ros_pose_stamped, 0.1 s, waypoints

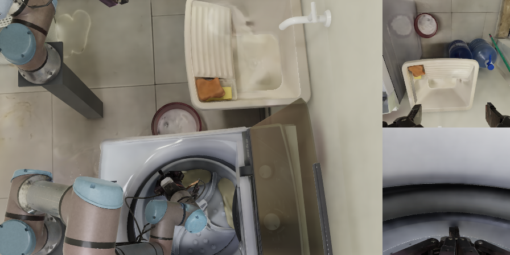R 416 -115 577, -38 56 -73, 83 56 0, 0. L 377 362 1133, 51 1 -86, 0 100 1, 88. Camera 523 -193 2177, 1 15 -99, 100 -6 0
right_pose: {position: {x: 0.4164, y: -0.1154, z: 0.5770}, orientation: {x: -0.436, y: -0.822, z: -0.172, w: 0.323}}
right_gripper: {position: 0.0000}
left_pose: {position: {x: 0.3772, y: 0.3618, z: 1.1334}, orientation: {x: 0.002, y: 0.965, z: 0.003, w: 0.264}}
left_gripper: {position: 0.0876}

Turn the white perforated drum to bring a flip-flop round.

right_pose: {position: {x: 0.3910, y: -0.1308, z: 0.5780}, orientation: {x: -0.385, y: -0.847, z: -0.151, w: 0.334}}
right_gripper: {position: 0.0002}
